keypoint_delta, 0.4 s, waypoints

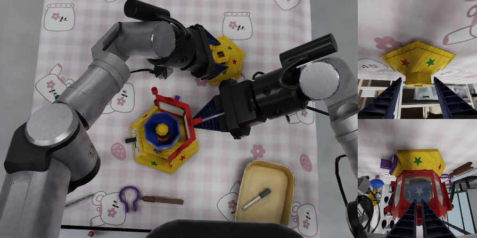R 37 855 177, -75 64 -15, 20 0 -98, 11. L 101 933 359, 59 79 17, -27 0 96, 62. Camera 968, 0 98 21, 100 0 0

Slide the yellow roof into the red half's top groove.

R500500500502500489498500511 L500499501514500445483500556
